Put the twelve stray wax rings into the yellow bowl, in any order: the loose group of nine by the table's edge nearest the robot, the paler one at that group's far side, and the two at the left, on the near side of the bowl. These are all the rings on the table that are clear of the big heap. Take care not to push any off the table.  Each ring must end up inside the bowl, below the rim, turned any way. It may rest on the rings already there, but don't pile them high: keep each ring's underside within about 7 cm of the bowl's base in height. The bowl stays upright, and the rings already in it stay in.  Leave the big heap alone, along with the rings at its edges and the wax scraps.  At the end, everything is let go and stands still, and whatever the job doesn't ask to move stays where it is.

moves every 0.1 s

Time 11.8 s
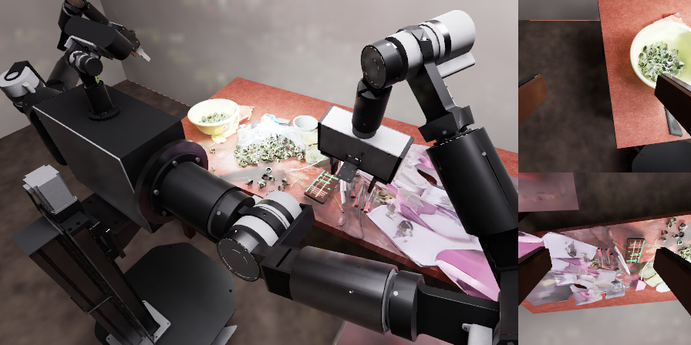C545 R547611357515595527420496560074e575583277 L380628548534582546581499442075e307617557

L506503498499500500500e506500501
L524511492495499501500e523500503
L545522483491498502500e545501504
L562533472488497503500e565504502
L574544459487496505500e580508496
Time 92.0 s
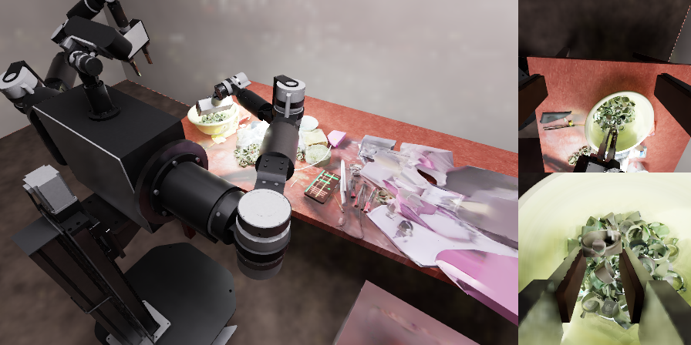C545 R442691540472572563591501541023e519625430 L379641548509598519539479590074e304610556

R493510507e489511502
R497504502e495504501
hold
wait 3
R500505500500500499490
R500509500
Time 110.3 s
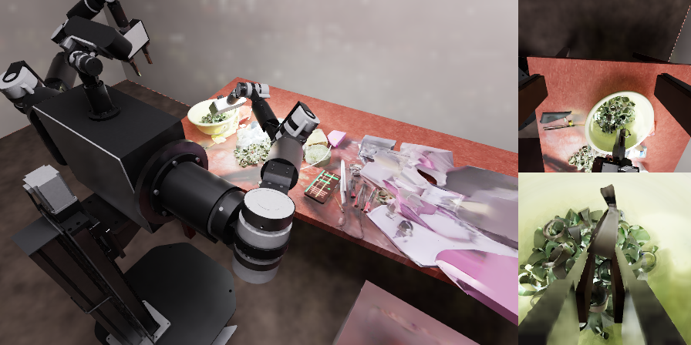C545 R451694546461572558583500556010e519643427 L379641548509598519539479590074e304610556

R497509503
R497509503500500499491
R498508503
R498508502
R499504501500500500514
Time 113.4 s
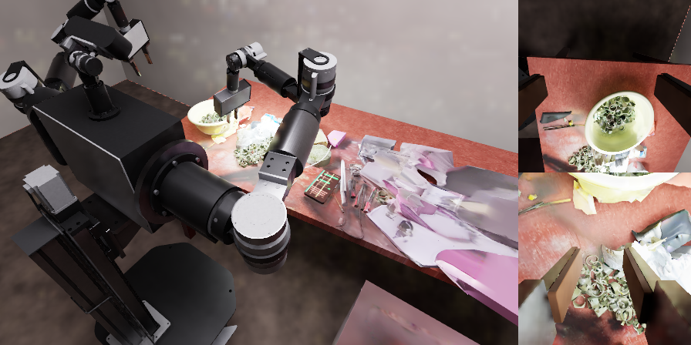C545 R472678503491595530576487564029e538602421 L379641548509598519539479590074e304610556

R537550431491500495500e535475478
R542550422488502495500e532475477
R545547417486504496500e528477477
R543539419486506497500e525479477
R538531427487506498500e519482480
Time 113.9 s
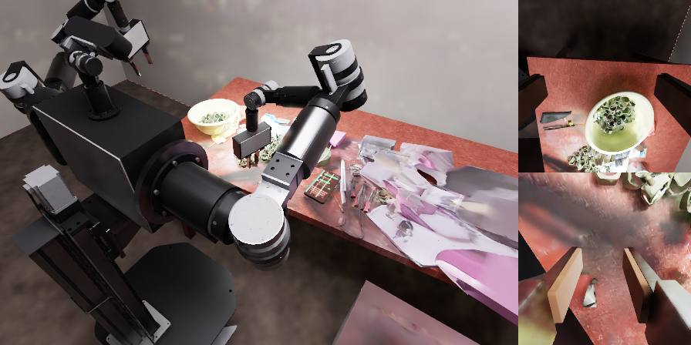C545 R493702461499600507579497561029e553590410 L379641548509598519539479590074e304610556

R528521443490506499500e515486484
R517511467495504499500e508493491
R506504487e504497496
R501501496
hold
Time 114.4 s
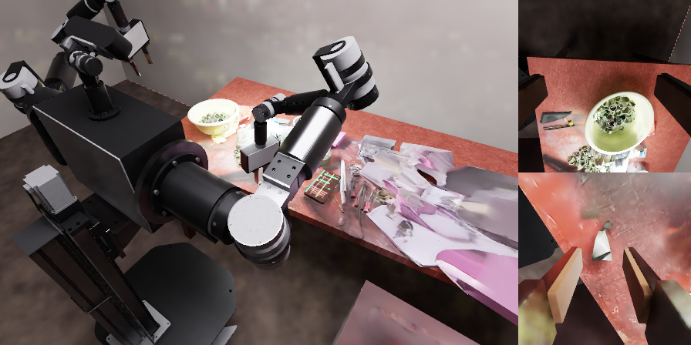C545 R499707449500600500582500557029e556587406 L379641548509598519539479590074e304610556

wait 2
R501505498
R501509498
R501511499
R500512499
R500512499
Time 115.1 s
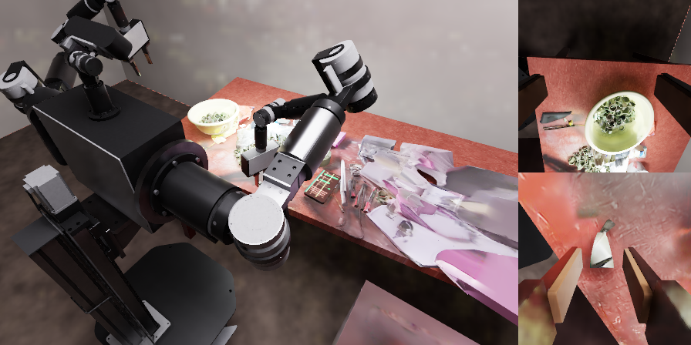C545 R500712449500600501582500557029e556589407 L379641548509598519539479590074e304610556

R500512499
R500509499
R500506500
R500503500499500500471
R500501499499500500471
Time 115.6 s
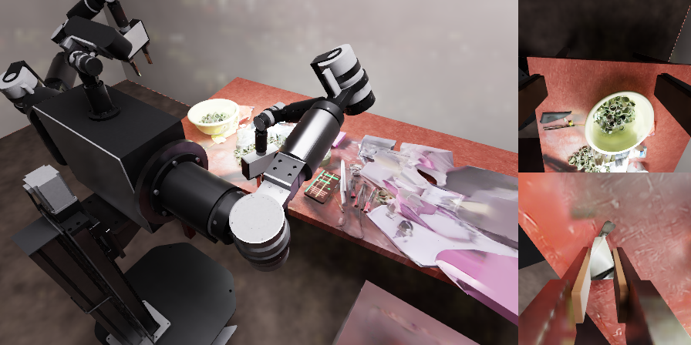C545 R500715449500600500582500557013e556591408 L379641548509598519539479590074e304610556

R499501500500500500488
R499501500500500500488
R500500499500500500488
R500484499
R500468500
R496457510507501504490
R492450518514503508490
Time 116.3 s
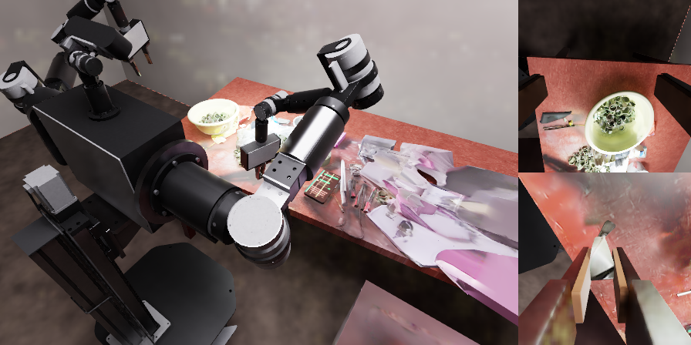C545 R498701451496600507583500556013e559584403 L379641548509598519539479590074e304610556

R491452525516504509490
R489454531516504509490
R494474518509502505490
R499495503
hold
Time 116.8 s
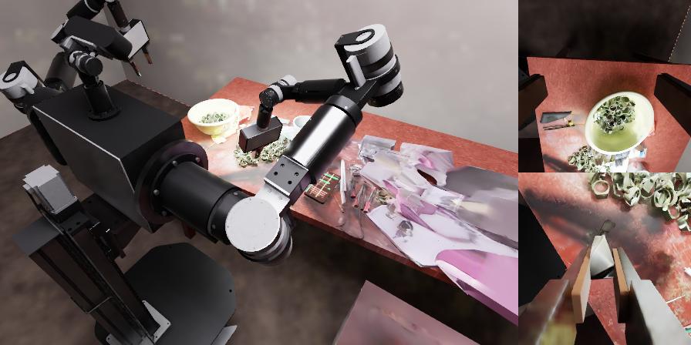C545 R495686460487596525585499552013e563577395 L379641548509598519539479590074e304610556

hold
R497500506501500500490e498502503
R489498524504498501490e495509511
R477495546508496503490e491519520
R467493564511496505490e487529528
R459491577514496506490e482537533
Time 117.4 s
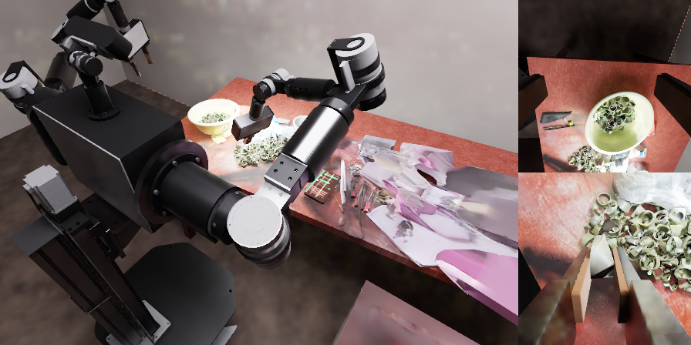C545 R484683484480590538583495556013e558587404 L379641548509598519539479590074e304610556

R454489584515497507490e477545536
R453488587515498509490e472551536
R456490585514500509490e468554534
R463495580512503509490e463555530
R470503569510505509490e462553524
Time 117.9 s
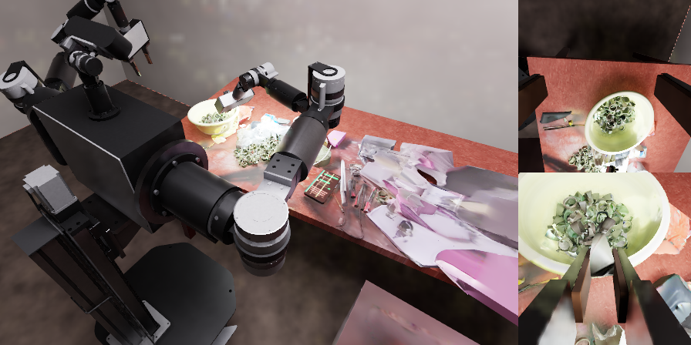C545 R462678530468573560584493553013e542613421 L379641548509598519539479590074e304610556

R479512560507507508490e460552520
R485520547503507507490e460546515
R490527536501507505490e463539510
R493529524500506504490e469531506
R495524513499504503490e478522503
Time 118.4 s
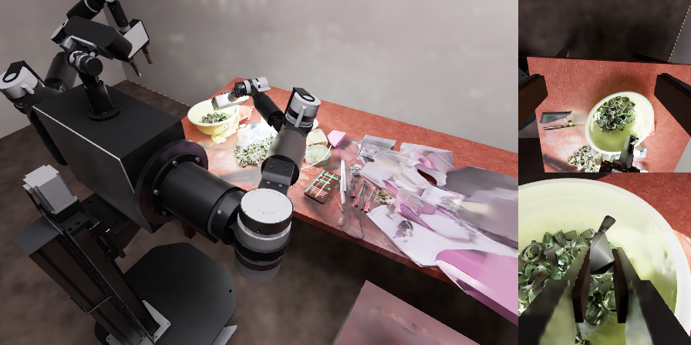C545 R457689551469567568591499542013e524634428 L379641548509598519539479590074e304610556

R497515507e487513501
R497506502e494505501
hold
hold
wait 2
R500504502
